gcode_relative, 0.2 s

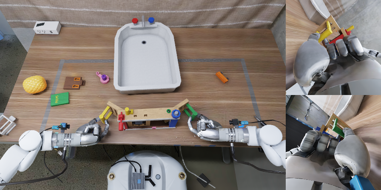R 446 -207 68, 87 48 -8, 48 -87 0, 17, tips -46 -148 231, -44 -171 231, -20 -142 134, 1 -143 131, 21 -149 123. L 439 193 62, 90 -44 -7, -44 -90 2, 16, tips -63 152 217, -62 177 218, -32 149 122, -11 150 120, 9 156 112. Camera 158 9 845, 46 1 -89, -1 -100 -1

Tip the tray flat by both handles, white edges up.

T1 G91 G1 X-2.0 Y-0.1 Z-0.6 A0.0 B0.1 C-0.4 S0.0
T2 G91 G1 X0.0 Y0.0 Z0.0 A0.0 B0.0 C0.0 S0.0
